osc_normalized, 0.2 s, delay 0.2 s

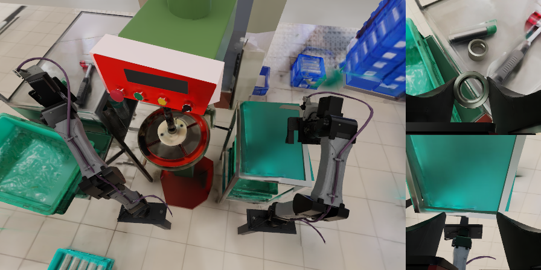R 269 -351 307, 48 0 -88, 2 -100 1, 87. L 333 614 410, 60 72 -35, 78 -63 5, 49. Camera -126 21 976, 51 2 -86, 6 -100 1

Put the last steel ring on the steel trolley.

[0.000, 0.000, 0.000, 0.000, 0.000, 0.000, -1.00, 0.123, -0.059, 0.008, 0.004, 0.007, -0.079, 0.87]
